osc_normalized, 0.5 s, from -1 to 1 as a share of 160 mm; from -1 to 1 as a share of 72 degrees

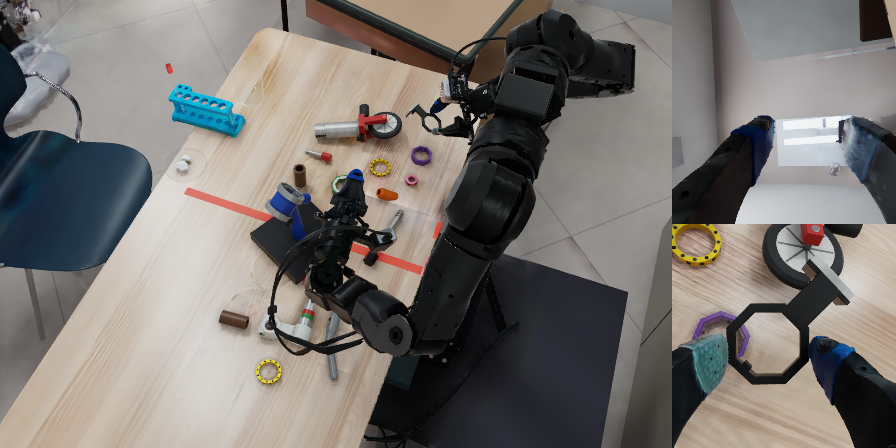R 177 -300 89, 74 18 -65, 41 -89 21, 45. L 240 19 245, 12 -98 17, 27 -14 -95, 38. Camera -20 739 1240, 21 -52 -83, -93 -38 0

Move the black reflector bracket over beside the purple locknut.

[-0.091, -0.248, -0.331, -0.044, 0.046, -0.041, 1.00, -0.026, 0.245, -0.114, -0.233, 0.153, 0.281, -0.01]
